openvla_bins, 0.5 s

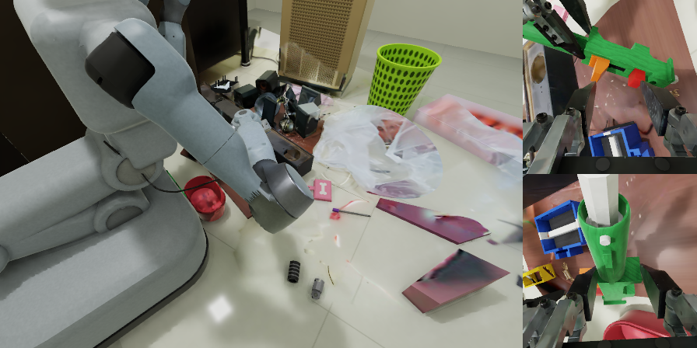R -77 -73 1066, -11 26 96, 48 86 -18, 43. L -154 -104 1083, 65 67 37, -75 64 17, 44. Camera 893, 0 -68 -74

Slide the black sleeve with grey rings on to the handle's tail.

153 157 96 191 152 133 0 153 146 103 63 100 129 120
